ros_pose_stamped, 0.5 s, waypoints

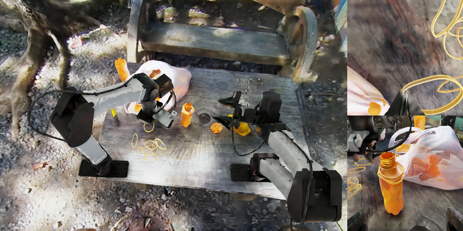R 210 -148 163, 34 91 -22, 94 -35 -2, 76. L 193 123 83, -2 3 -100, -91 40 3, 4. Camera -189 11 878, 46 2 -89, 3 -100 -1
right_pose: {position: {x: 0.2101, y: -0.1477, z: 0.1633}, orientation: {x: -0.646, y: -0.440, z: -0.508, w: 0.361}}
right_gripper: {position: 0.0757}
left_pose: {position: {x: 0.1935, y: 0.1231, z: 0.0828}, orientation: {x: 0.545, y: -0.838, z: -0.018, w: 0.003}}
left_gripper: {position: 0.0038}

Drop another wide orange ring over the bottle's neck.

right_pose: {position: {x: 0.2099, y: -0.1477, z: 0.1632}, orientation: {x: -0.646, y: -0.440, z: -0.508, w: 0.362}}
right_gripper: {position: 0.0752}
left_pose: {position: {x: 0.2332, y: 0.0163, z: 0.2019}, orientation: {x: 0.548, y: -0.834, z: 0.063, w: 0.000}}
left_gripper: {position: 0.0009}
